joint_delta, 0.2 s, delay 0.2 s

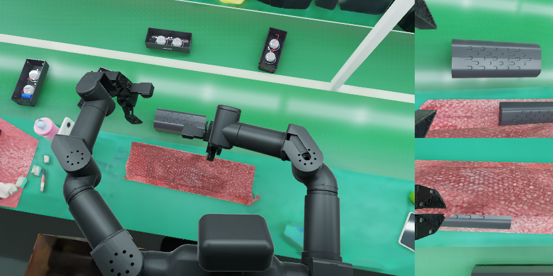R joints -93 -4 105 -78 -69 67 30, 422 64 122, -11 11 -99, 99 -10 -12, 9. L joints -82 44 -90 -47 17 -5 -78, 564 344 167, -2 -33 -94, -100 6 0, 108. Camera 61 56 1315, 34 2 -94, 10 -99 1

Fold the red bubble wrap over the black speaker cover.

R544515495545577490546491 L500500500500500500500499
